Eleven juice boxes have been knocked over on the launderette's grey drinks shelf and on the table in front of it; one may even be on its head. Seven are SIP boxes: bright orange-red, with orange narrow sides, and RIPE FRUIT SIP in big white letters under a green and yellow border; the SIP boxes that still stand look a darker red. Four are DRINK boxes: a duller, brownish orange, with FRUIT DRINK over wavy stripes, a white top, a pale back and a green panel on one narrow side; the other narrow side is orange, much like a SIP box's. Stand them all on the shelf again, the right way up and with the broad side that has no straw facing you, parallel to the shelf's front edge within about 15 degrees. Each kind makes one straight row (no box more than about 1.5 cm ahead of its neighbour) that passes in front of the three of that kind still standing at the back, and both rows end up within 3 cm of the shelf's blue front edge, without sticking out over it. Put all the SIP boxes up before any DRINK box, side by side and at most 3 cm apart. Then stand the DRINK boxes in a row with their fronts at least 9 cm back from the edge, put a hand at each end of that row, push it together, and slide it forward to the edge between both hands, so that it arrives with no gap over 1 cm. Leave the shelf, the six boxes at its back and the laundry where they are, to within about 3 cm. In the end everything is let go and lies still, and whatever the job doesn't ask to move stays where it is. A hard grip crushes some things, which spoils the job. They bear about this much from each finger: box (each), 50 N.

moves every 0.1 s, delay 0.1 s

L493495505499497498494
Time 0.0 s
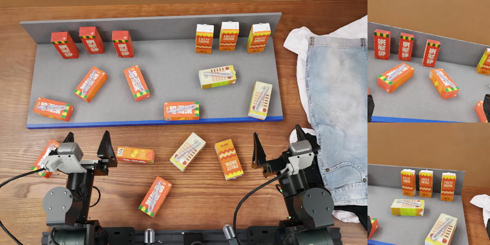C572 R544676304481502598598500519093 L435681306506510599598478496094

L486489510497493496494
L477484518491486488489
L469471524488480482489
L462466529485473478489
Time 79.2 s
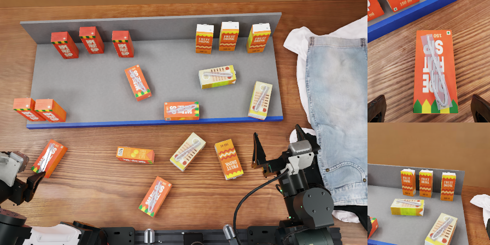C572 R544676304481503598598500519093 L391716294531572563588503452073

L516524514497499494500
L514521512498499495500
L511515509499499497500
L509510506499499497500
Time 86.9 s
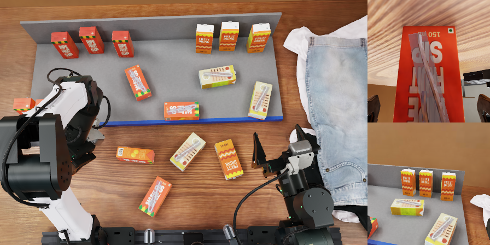C572 R544676304481503598598500519093 L411710294450569448572501431084

L518473512513486499500
L518475510521473499500
L518478509528462499500
L516479508531454498500
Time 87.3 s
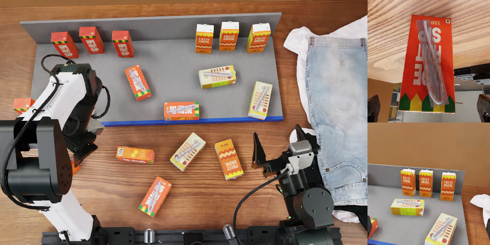C572 R544676304481503598598500519093 L414704297459576450583510445084

L513479506530450497500
L511480505528449497500
L510480505527449496500
L505483503526448495494
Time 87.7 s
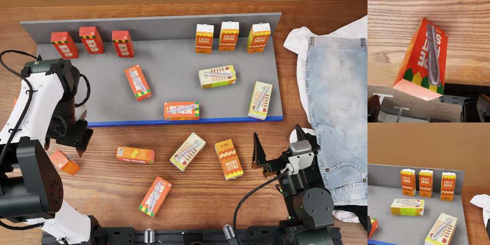C572 R544676304481503598598500519093 L414698297484590460598518501082

L501486502525447495494
L498491499522448494489
L498497494519450493489
L495501491516459494489
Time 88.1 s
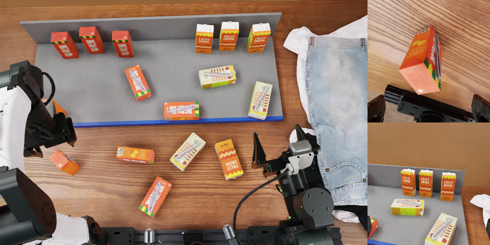C572 R544676304481503598598500519093 L410696297503598479584509554068

L492501490513468496490
L497500494508480497494
L502499497505489497500
L505499500504495497500
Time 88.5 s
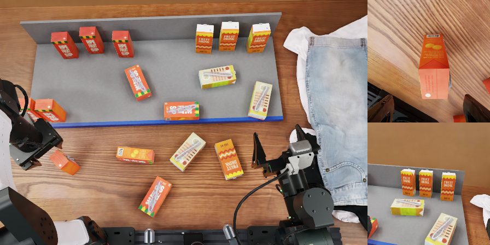C572 R544676304481503598598500519093 L407696295507599486572505569060

L505499500504497497500
L504499500504498498500
L504499500504498498500
L504498500503498499500
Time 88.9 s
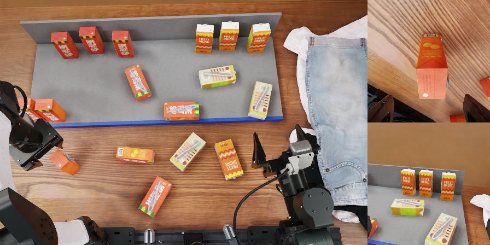C572 R544676304481503598598500519093 L407696295509599488571502571060

L502498500
hold
hold
hold
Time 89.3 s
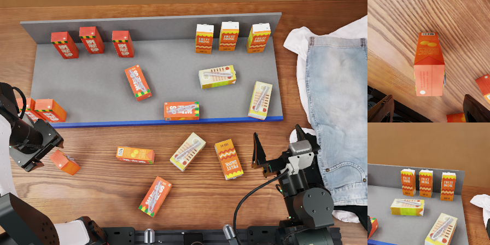C572 R544676304481503598598500519093 L408696295510599490570501572060

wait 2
L500504499499500500500
L501508498498500499500
L502521497
L503532497
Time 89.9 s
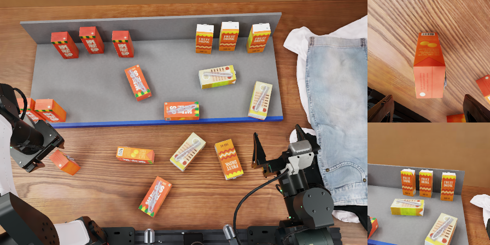C572 R544676304481503598598500519093 L408700295509599491570500572060

L504534495
L504532495498499499500
L503524497
L503518497
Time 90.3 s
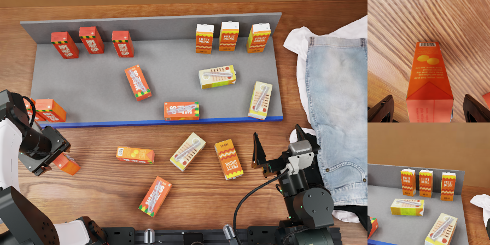C572 R544676304481503598598500519093 L409708294509599492569500573060

L502511499497501499494
L502508499497501499494
L502506499497501499489
L502506499497501499489
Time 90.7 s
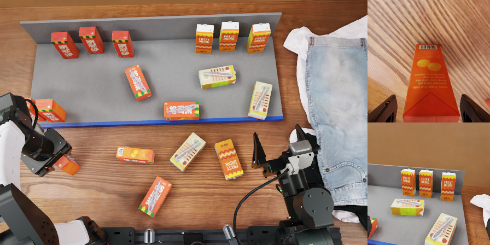C572 R544676304481503598598500519093 L409709294509599492569500573051

L502506499497501499489
L502506499497501499489
L501504499498500499489
L500502499499500499489
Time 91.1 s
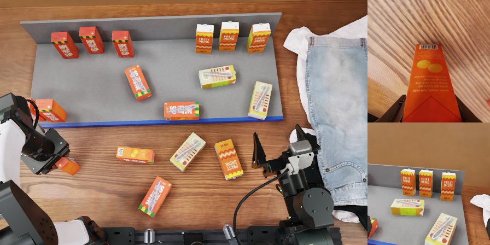C572 R544676304481503598598500519093 L409710294510599490569501573033

L500501500500500500489
L500501500500501500489
L501501500500500500489
L500501500500500499489
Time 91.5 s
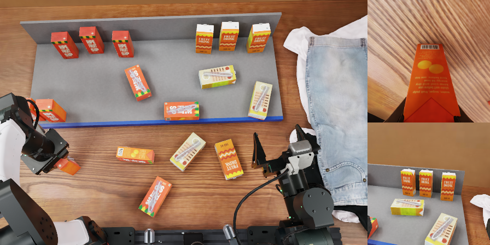C572 R544676304481503598598500519093 L409710294509599490569501573029

L500501500500500499494
L501501500500500499494
L501501500500501499494
L501501500500501499504
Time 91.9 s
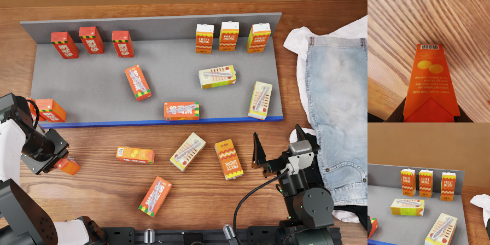C572 R544676304481503598598500519093 L409710294509599490569501573029

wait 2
L500496503501500500500
L499491505502500501500
L499482505502498501500
L499473505502496501500
L499459511503487502500
L499448519506478503500
L504449538507468504500
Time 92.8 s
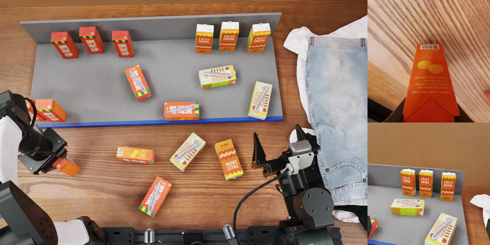C572 R544676304481503598598500519093 L409702295512599488559503581029

L511455554507462504500
L517467566506458502500
L519479568503455500500
L515489564502459499500
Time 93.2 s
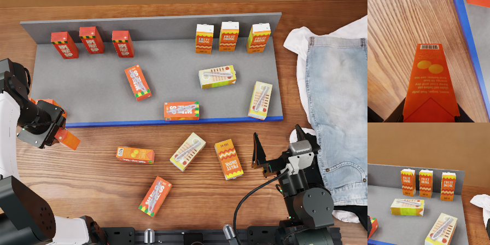C572 R544676304481503598598500519093 L414695312512599496531500595029

L510493560503463499500
L498503542503474499500
L489510530504483501500
L485511516503491501500
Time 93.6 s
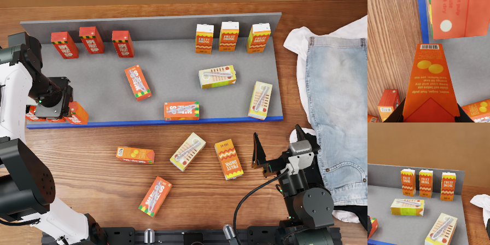C572 R544676304481503598598500519093 L415699326514599499504501600029

L484509509503495501500
L485505504502497501500
L488504500
L494501500
